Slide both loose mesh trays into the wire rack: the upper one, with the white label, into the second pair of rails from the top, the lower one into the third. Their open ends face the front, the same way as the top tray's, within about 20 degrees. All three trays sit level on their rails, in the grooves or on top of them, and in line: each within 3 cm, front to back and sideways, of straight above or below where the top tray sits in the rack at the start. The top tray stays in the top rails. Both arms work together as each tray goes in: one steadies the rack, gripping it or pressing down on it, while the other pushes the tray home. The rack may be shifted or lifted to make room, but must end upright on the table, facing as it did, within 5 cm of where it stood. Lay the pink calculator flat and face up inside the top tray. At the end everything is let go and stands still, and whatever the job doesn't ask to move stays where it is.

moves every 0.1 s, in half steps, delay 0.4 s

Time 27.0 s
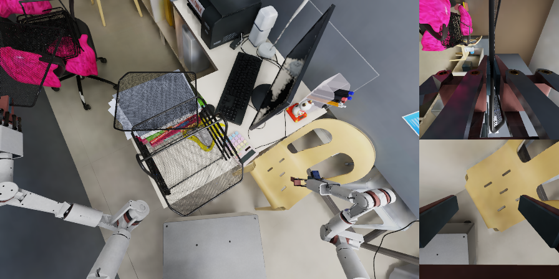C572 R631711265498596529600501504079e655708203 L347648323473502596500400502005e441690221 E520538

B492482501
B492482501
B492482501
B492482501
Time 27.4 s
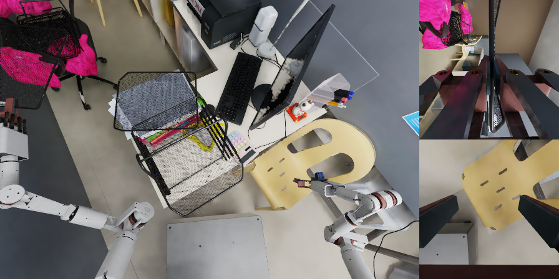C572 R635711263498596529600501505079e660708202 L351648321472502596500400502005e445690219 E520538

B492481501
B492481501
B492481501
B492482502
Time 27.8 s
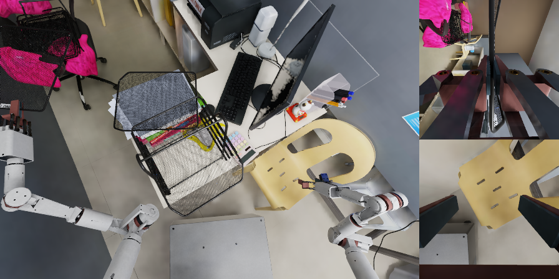C572 R639711262498596529600501505079e664708200 L355648320472502596500400502005e449690217 E520538

B492482502
B492482501
B493482501
B492482501
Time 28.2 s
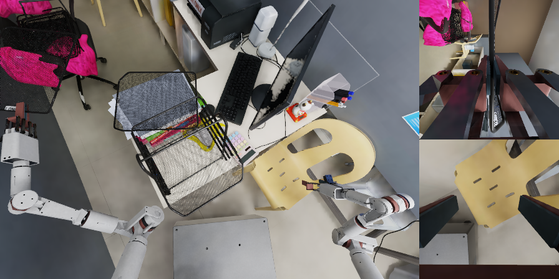C572 R644711261498596529600501505079e669708199 L360648318472502596500400502005e455690215 E520538

B492482501
B492482501
B492481501
B492481501
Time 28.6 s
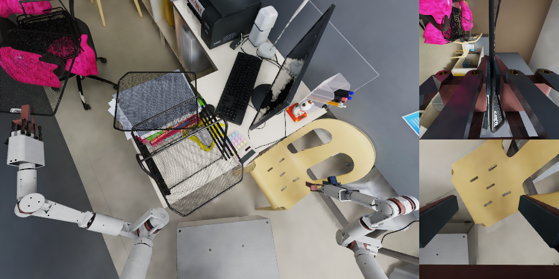C572 R649711259498596529600501505079e674708198 L364648316472502596499400502005e459690214 E520538

B492481501
B492482501
B492482501
B492482501
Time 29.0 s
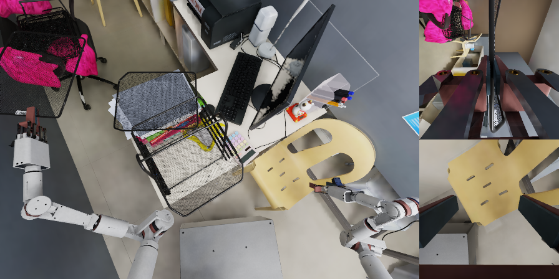C572 R653711258497596529600501505079e678708197 L368648314472502596499400502005e463690212 E520538

B492482501
B492482501
B492482502
B492482502
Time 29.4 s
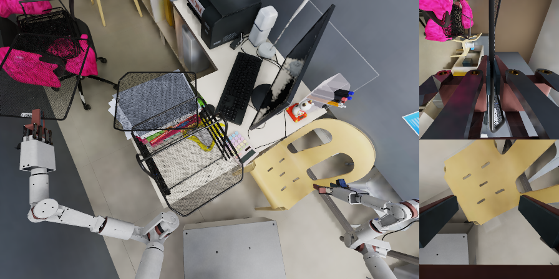C572 R658711257497596529600501506079e683708195 L373648312472502596499400502005e469690210 E520538

B492482501
B493482501
B493482501
B492481501
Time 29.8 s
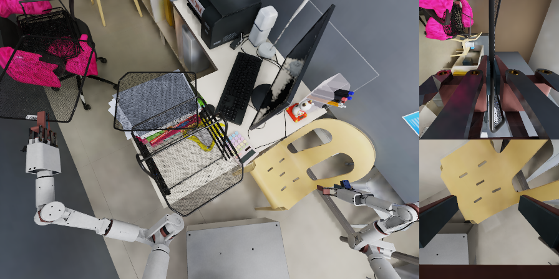C572 R662711255497596529600501506079e688708194 L378648310471502596499400502005e473690209 E520538

B492481501
B492481501
B492482501
B492482501
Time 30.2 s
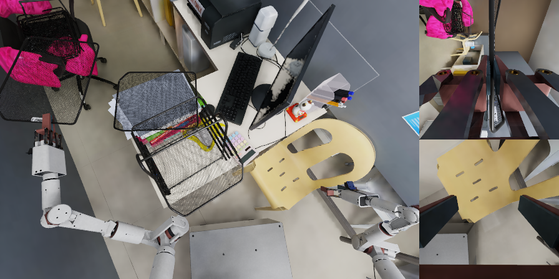C572 R666711254497596529600501506079e692708193 L382648309471502596499400502005e477690207 E520538

B492482501
B492482501
B492482502
B492482501
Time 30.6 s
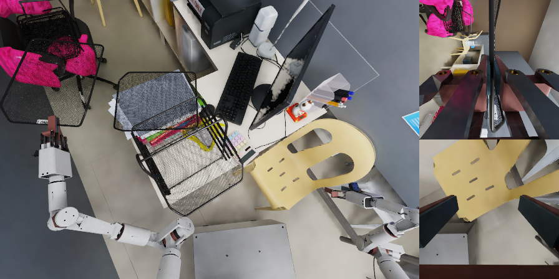C572 R671711253497596529600501506079e697708191 L387648307471502596499400502005e482690205 E520538

B492482501
B492481501
B492481501
B492481501
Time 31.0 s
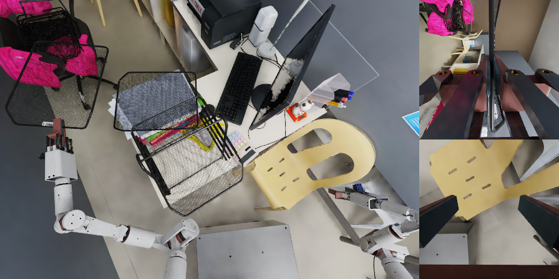C572 R676711252497596529600501506079e702708190 L391648305471502596499400502005e487690204 E520538

B492482501
B492482501
B492482502
B492482502
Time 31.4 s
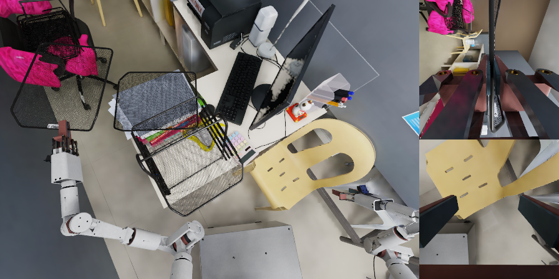C572 R680711250497596529600501506079e706708189 L395648303471502596499400502005e491690202 E520538

B492482501
B492482501
B492482501
B492482501
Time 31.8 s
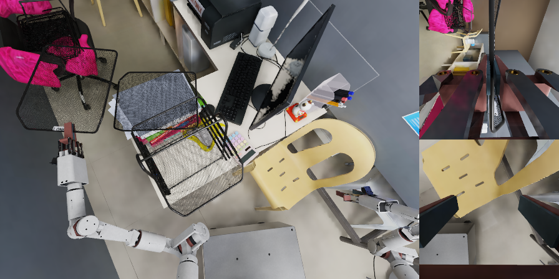C572 R685711249497596529600501507079e711708188 L400648301471502596499400502005e496690200 E520538

B492481501
B492481501
B494486501
B496491501
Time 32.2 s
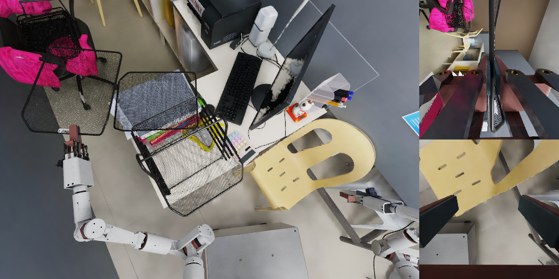C572 R689711248497596529600501507079e716708186 L404648299471502596499400502005e501690199 E520538

B498495501
hold
hold
hold
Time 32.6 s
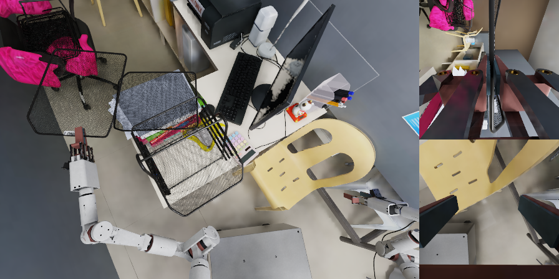C572 R693711247497596529600501507079e720708186 L409648298470502595499400502005e505690198 E520538

hold
R498502504e501500498
R494504513504502502500e503502493
R491508524509502504500e506506483
R486512533513504506500e509508476
R481516540514506507500e512510470
R474518545517506510500e514510467
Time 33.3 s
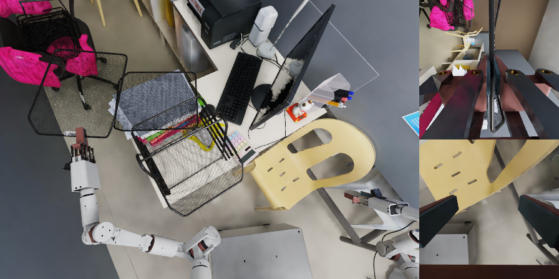C572 R693711248497595530600501507079e720708185 L409648298470502595499400502005e505690197 E520538

R469520547518506513500e516510461
R464518547520506514500e518510458
R458518547521506517500e519510456
R454516542519506520500e520508454
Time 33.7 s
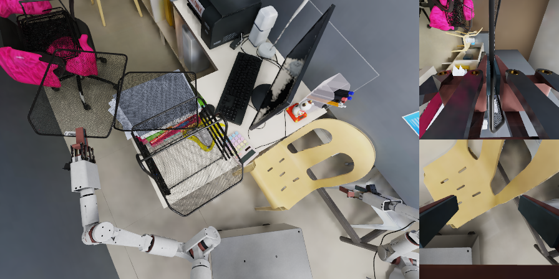C572 R689713256493591541600506504079e722710180 L409648298470502595499400502005e505690197 E520538

R453514538518506522500e520506454
R452512532518506524500e519506449
R452510526517506526500e519504449
R453508520517506526500e519502449
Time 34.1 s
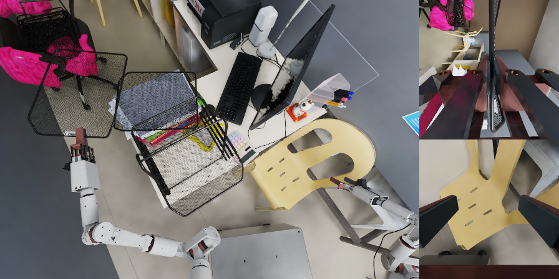C572 R679716269483580557598520501079e726712170 L409648298470502595499400502005e505690197 E520538

R458506513515504525500e520500454
R462504506510504525500e517500459
R467500504509504524500e514498465
R472500502508502519500e513498468
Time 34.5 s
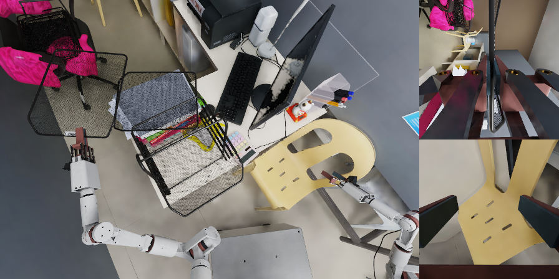C572 R669717276472566569592539500079e730713160 L409648298470502595499400502005e505690197 E520538

R479502499506502516500e510498474
R486500498503502512500e509498482
R492500498504502506500e505498489
Re502500496
